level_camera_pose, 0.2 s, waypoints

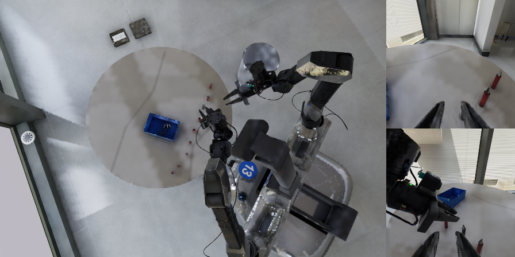R 149 940 301, -84 42 -34, -37 1 93, 22. L 48 997 276, -45 57 69, 84 0 54, 22. Camera 1508, 0 98 19, 100 0 0
R537735325416542466463501593022 L512749319455557569584500554022

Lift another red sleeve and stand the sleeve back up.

R541734330415540465462500593021 L520753322453556569583500556022
